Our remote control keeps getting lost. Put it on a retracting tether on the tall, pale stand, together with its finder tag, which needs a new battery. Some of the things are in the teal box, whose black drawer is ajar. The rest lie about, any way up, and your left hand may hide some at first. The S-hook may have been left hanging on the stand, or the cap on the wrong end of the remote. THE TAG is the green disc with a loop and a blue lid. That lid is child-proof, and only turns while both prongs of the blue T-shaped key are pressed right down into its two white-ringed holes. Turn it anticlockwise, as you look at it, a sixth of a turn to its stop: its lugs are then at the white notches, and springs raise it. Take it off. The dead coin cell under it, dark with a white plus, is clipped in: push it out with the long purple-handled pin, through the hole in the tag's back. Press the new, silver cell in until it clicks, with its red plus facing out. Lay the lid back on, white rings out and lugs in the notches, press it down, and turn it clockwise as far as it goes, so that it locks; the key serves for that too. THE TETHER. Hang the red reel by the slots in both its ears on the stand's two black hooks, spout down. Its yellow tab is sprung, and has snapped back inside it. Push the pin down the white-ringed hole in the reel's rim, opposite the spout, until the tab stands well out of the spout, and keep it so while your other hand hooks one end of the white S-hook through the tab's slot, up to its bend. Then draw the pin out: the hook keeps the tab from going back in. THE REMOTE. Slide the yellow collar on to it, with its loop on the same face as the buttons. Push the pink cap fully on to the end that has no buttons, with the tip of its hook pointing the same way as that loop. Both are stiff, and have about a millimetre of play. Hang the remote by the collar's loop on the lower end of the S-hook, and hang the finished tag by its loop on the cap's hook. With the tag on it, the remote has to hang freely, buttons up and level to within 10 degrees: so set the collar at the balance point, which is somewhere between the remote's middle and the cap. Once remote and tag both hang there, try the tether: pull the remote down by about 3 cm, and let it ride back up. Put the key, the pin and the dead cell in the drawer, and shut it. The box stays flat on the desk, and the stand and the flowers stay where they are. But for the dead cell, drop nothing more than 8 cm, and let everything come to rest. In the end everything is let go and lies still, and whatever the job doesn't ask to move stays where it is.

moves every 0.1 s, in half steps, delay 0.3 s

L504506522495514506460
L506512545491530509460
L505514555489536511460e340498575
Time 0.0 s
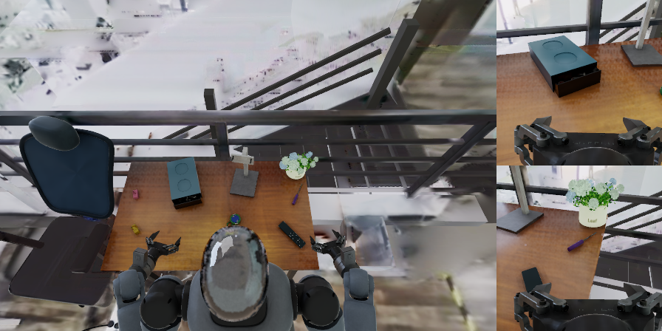C556 R574787356479557579597500525103e570741207 L407787356522557579596501473104e423755212

L501518554487532511460e345482581
L503518553487532511460
L503516553489534511467
L501516554489534511483
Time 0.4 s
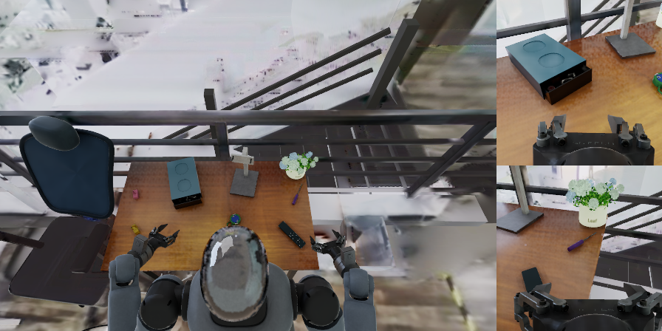C556 R574787356479557579597500525103e570741207 L409788365533563570589505454057e398755224

L501518554487534511494e388438614
L499516554487532511500e396422616
L495518554489532513500
L497518554489534511500
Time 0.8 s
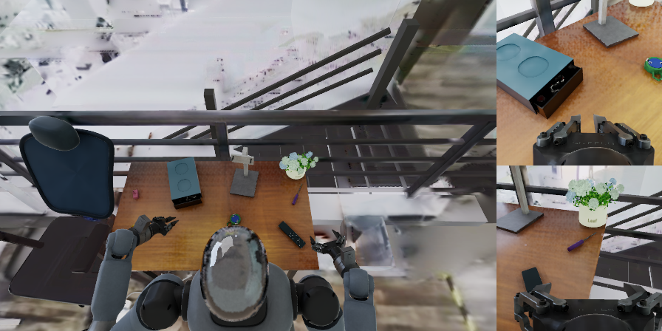C556 R574787356479557579597500525103e570741207 L410791375544571555574506433020e373748245

L497516556489532511500
L493514554489528511500e479464616
L493510548491524509500e498494598
L492506541493520507500
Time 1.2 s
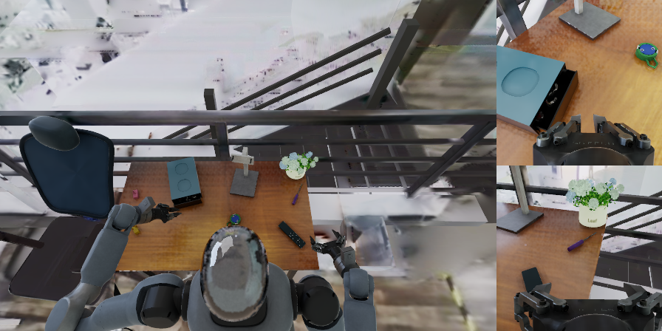C556 R574787356479557579597500525103e570741207 L412794386550579536554505416019e358735269

L497502526498510504500
L498500520498508504500
L500504516496510504500
L502502520498510502500e504494539
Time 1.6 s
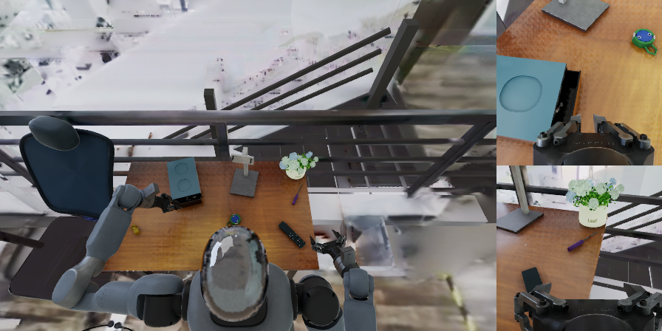C556 R574787356479557579597500525103e570741207 L412797393550584523539502408019e356733287

L498502516498508502500e501486532
L495502514498506504500
L499502514498506504500
L503504512498508502500
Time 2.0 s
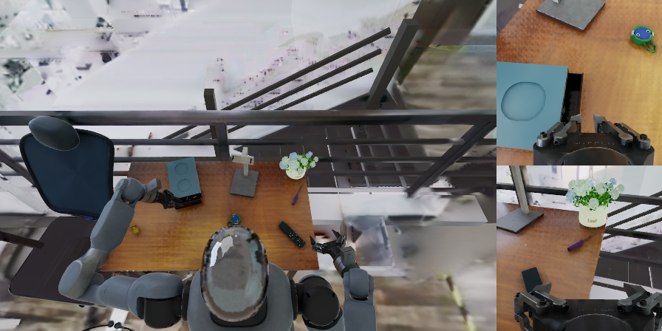C556 R574787356479557579597500525103e570741207 L412797397549585518532501405019e358734295

L501502512498506502500e501484528
L497502508e496482516
L493500505
hold
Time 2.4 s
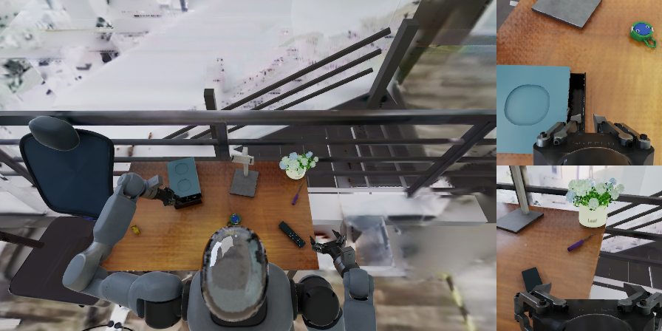C556 R574787356479557579597500525103e570741207 L413798399548586514527500404019e359734299

hold
hold
hold
L510514501
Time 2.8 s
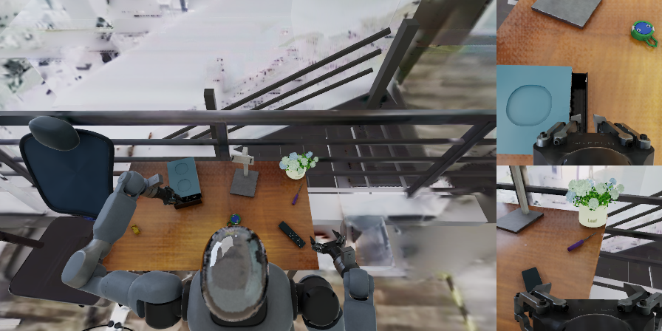C556 R574787356479557579597500525103e570741207 L412798400548587513526500404019e359732301

L518524502500502498500
L520526500
L512522501
L510516503e497490508
L510516501e495484508
L502508500
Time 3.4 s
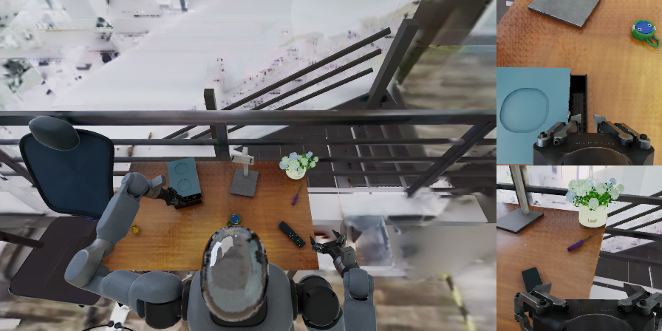C556 R574787356479557579597500525103e570741207 L415801401549586513525500403019e360734302

L502506502
L504508502
L506512503
L506512501
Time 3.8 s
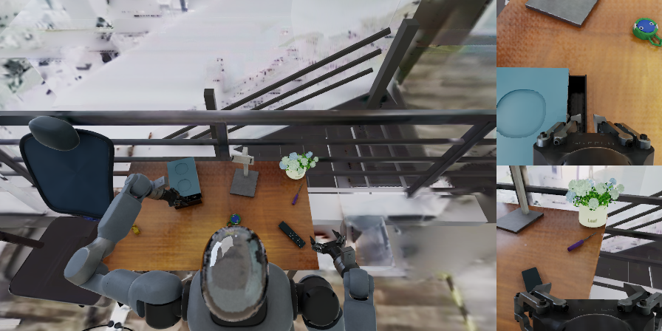C556 R574787356479557579597500525103e570741207 L417804401549586513525500403019e360732303

L504508500e498492504
Le498490504
hold
hold
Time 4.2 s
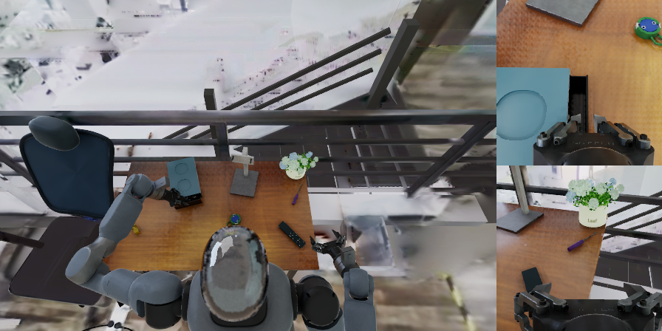C556 R574787356479557579597500525103e570741207 L418806401549586513525500403019e360733304

hold
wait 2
L498500500500500500481
L498500500500500500481
L500500500500500500489
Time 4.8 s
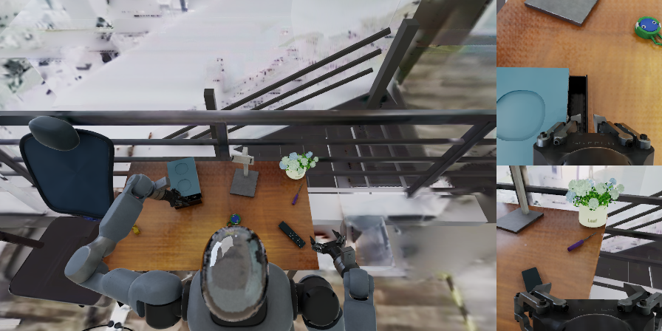C556 R574787356479557579597500525103e570741207 L418806401549586513525500403019e360732304

hold
hold
hold
hold
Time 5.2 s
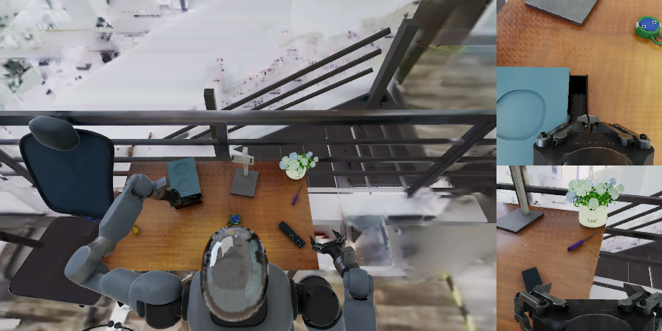C556 R574787356479557579597500525103e570741207 L418806401549586513525500403003e360732304

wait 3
L504500484
L507500471
L515500449
L518500435
L521500428
L521500426
L521500426
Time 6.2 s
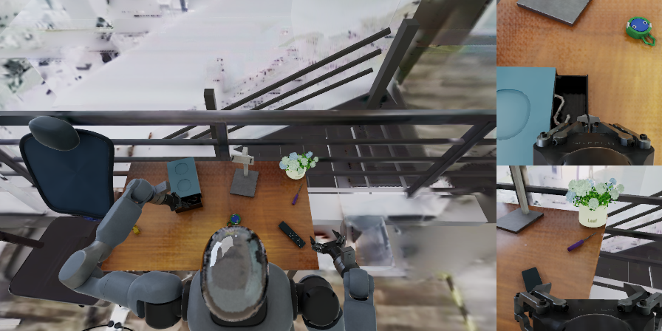C556 R574787356479557579597500525103e570741207 L419806395549586513526500403003e357729298

L521500426
L512500455
L512500461
L512500459
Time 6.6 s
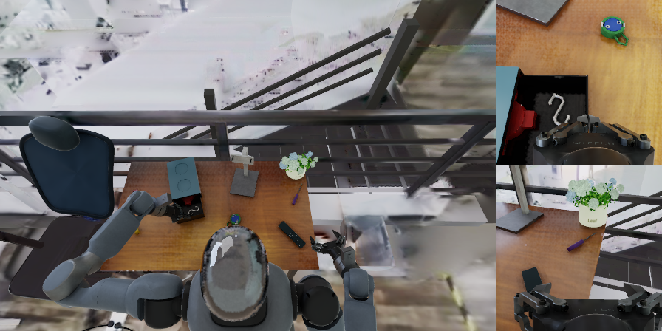C556 R574787356479557579597500525103e570741207 L423806380549586513526500403003e353721289

L513500453
L507500473
L506500477
L506500477
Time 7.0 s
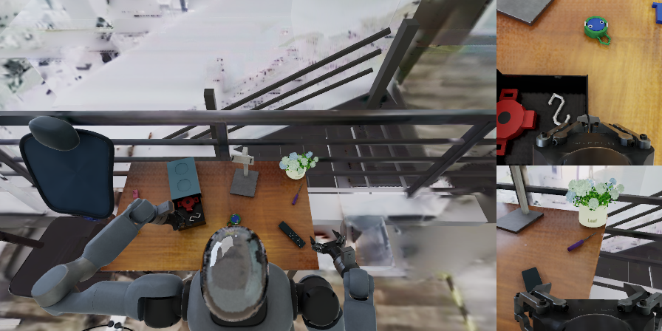C556 R574787356479557579597500525103e570741207 L426806372549586513526500403003e351715284

L506500477
L506500480
L506500484
L505500486
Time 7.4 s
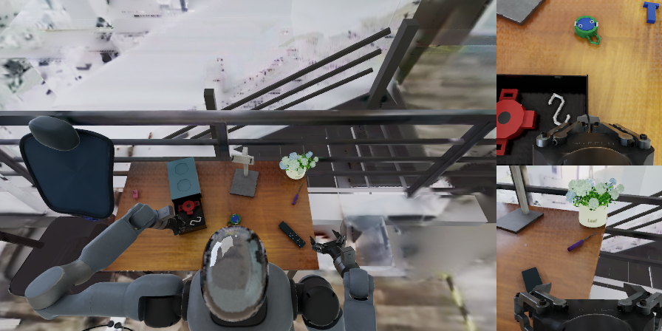C556 R574787356479557579597500525103e570741207 L427806368549586513526500403003e350711282

L503500486
L503500486
L505500486
L503500492
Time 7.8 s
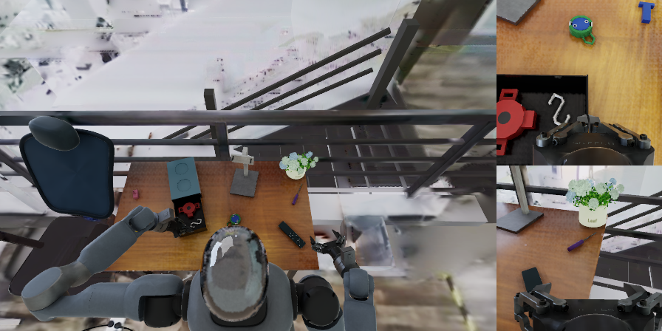C556 R574787356479557579597500525103e570741207 L428806364549586513526500403003e350708280

L502500496
hold
hold
R500500500500500500463 L500500498500500500530
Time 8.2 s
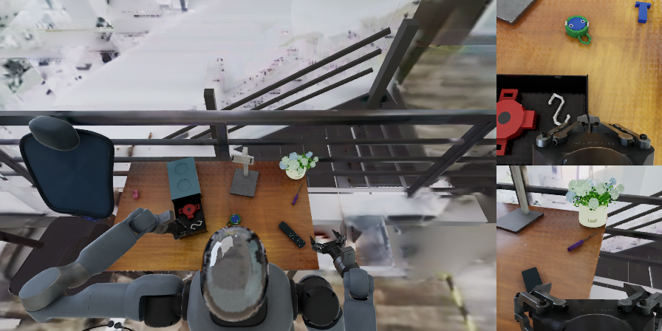C556 R574787356479557579597500525103e570741207 L428806363549586513526500403003e350706280

R500500500500500500463 L500500498500500500530
R500500500500500500472 L502500498500500500524
R500500500500500500490 L502500498500500500507
hold
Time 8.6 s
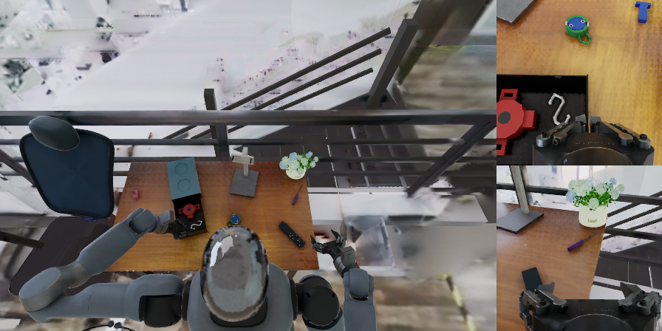C556 R574787356479557579597500525095e570741207 L428806363549586513526500403007e350706280

hold
hold
hold
R471506509500486500500 L502470498
